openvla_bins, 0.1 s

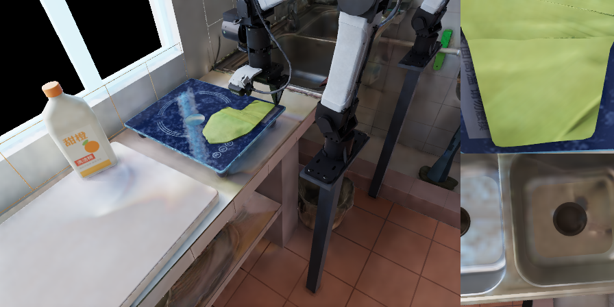R 466 -703 1008, -25 47 85, 66 -56 50, 98. L 88 -158 814, 13 74 66, -75 -37 55, 92. Camera 542, -12 -73 -68

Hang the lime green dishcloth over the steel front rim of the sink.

128 128 128 128 128 128 255 128 132 132 128 128 128 229
